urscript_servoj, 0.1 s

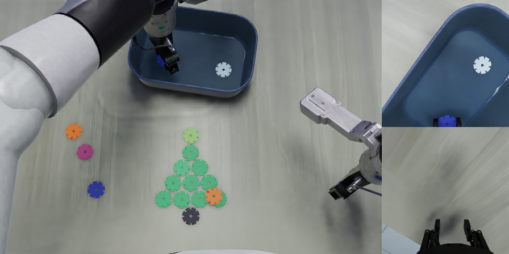R joints 107 72 -129 -124 112 64 -29, 274 -268 78, 0 0 -100, 64 -77 0, 42. L joints -88 -3 128 -35 -67 55 -48, 533 57 41, 0 0 -100, -87 -49 0, 31. Camera 149 2 858, 28 0 -96, -1 -100 -1
servoj([1.8731, 1.2648, -2.2501, -2.1660, 1.9602, 1.1234, -0.5088]) # right
rq_move(99) # right
servoj([-1.5339, -0.0546, 2.2357, -0.6139, -1.1773, 0.9564, -0.8337]) # left
rq_move(139) # left

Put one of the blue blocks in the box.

rq_move(98) # right
servoj([-1.5088, -0.0689, 2.2386, -0.5747, -1.1720, 0.9473, -0.8391]) # left
rq_move(166) # left
